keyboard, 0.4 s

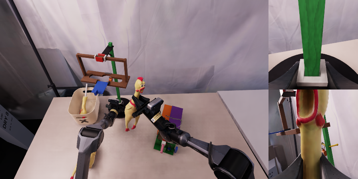R 0 523 461, -65 -25 72, 70 18 69, 18. L -122 827 675, 24 31 92, 97 0 -25, 34. Camera 894, -1 71 70, 100 2 0

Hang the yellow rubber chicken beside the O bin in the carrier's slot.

R> x18 L> a1 s2 q2 x34
